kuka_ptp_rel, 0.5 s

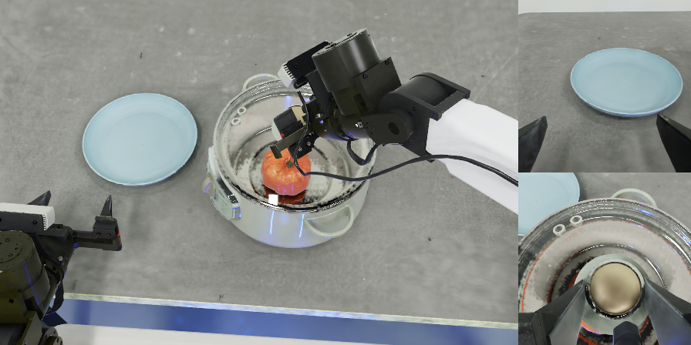R joints 43 90 76 -34 3 1, 331 -17 186, 51 41 -76, 64 -77 1, 45. L joints 0 4 0 -14 2 0, 235 295 94, 95 -3 -32, -3 -100 1, 88. Camera -114 14 753, 53 3 -85, 6 -100 1

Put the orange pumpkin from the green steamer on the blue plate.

R: PTP_REL {A1 0.15, A2 0.47, A3 9.78, A4 -9.65, A5 -0.17, A6 0.22}
R: GRIP(24.1)
L: PTP_REL {A1 -21.28, A2 22.13, A3 15.43, A4 -4.85, A5 -10.98, A6 -4.96}
